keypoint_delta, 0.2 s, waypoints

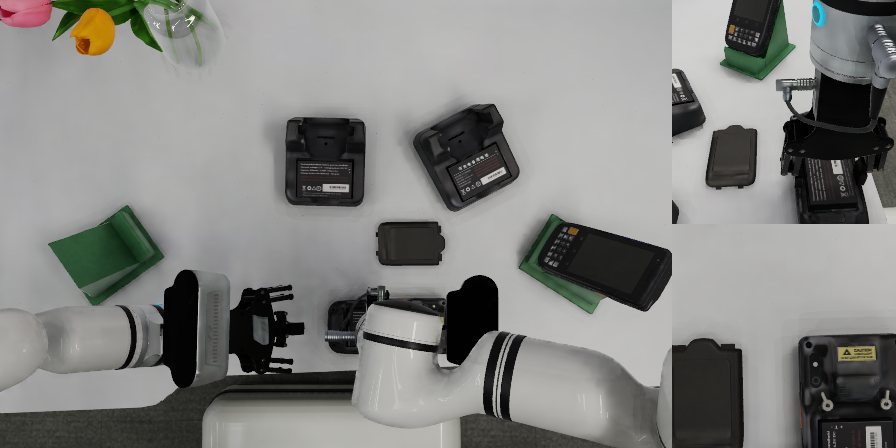R 51 843 -41, 0 100 0, 1 0 -100, 57. L -45 780 -39, 71 71 0, 0 0 -100, 0. Camera 878, 0 99 10, 100 0 0

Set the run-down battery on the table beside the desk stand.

R499501501501501458501500538 L500500500500500500500500500
